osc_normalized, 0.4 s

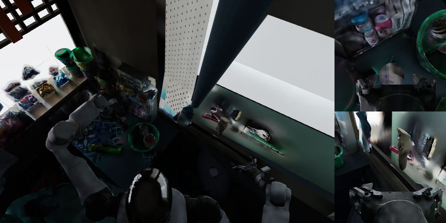R 299 -462 294, 75 31 -58, 38 -92 0, 102. L 613 298 135, 16 -30 -94, -88 -48 0, 85. Camera -83 -44 1375, 53 0 -85, 4 -100 2

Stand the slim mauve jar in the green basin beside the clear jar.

[0.000, 0.000, 0.000, 0.000, 0.000, 0.000, -1.00, 0.001, -0.011, -0.025, 0.002, -0.002, -0.006, -0.65]
